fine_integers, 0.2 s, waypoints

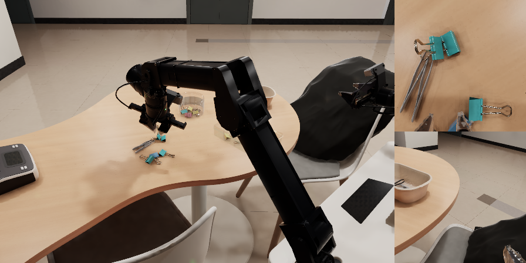R 248 -315 132, 99 -9 -13, -8 -99 6, 88. L 538 288 78, 35 -21 -91, -86 -46 -22, 19. Camera -119 709 565, 63 -56 -53, -66 -75 0
24809,-31461,13194,22901,-355,20006,8780,53805,28826,7830,-26007,16298,-6561,1855

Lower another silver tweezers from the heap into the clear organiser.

24809,-31462,13199,22897,-368,20019,8780,54923,31185,7261,-24963,18075,-6674,1940
